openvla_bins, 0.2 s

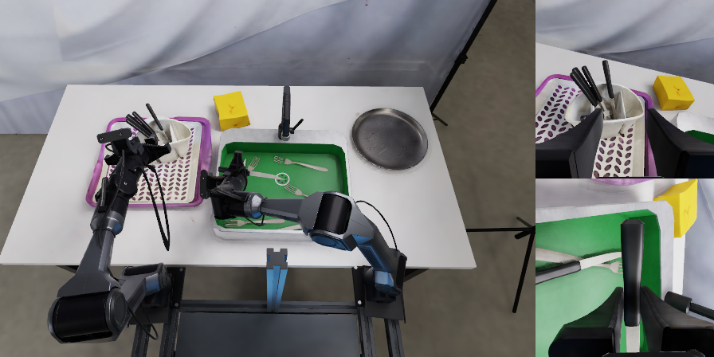R -82 -17 969, 9 -32 94, 13 -94 -33, 15. L -322 -102 869, -3 -58 81, 98 -18 -9, 42. Camera 974, 0 -47 -88

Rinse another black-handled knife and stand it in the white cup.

121 120 129 150 129 118 0 125 138 121 115 122 139 107
